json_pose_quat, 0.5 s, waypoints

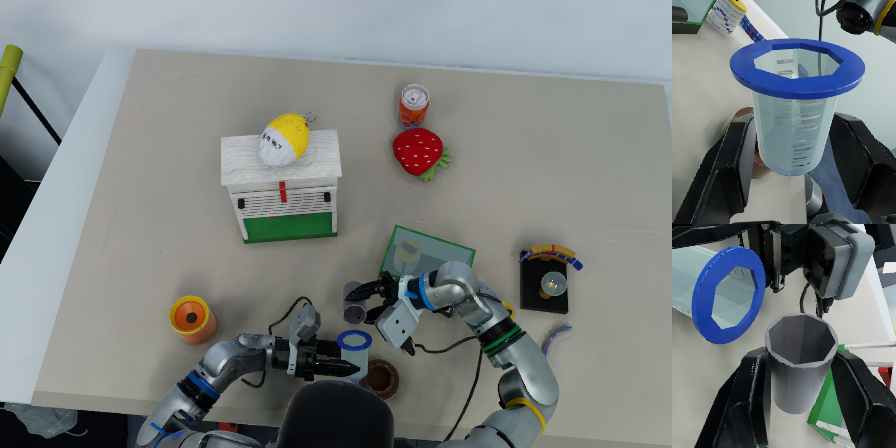R 263 -9 136, -9 80 -59, 48 55 68, 39. L 189 -5 84, 1 -99 -12, -74 -9 67, 44. Camera -34 12 1058, 44 3 -90, 7 -100 1
{"right": {"position": [0.263, -0.009, 0.136], "rotation": [0.152, -0.204, -0.867, -0.428], "gripper": 0.039}, "left": {"position": [0.189, -0.005, 0.084], "rotation": [0.606, 0.687, -0.299, 0.268], "gripper": 0.044}}

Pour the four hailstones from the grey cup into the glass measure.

{"right": {"position": [0.261, -0.003, 0.134], "rotation": [0.136, -0.184, -0.870, -0.437], "gripper": 0.029}, "left": {"position": [0.188, -0.006, 0.086], "rotation": [0.614, 0.682, -0.294, 0.266], "gripper": 0.033}}
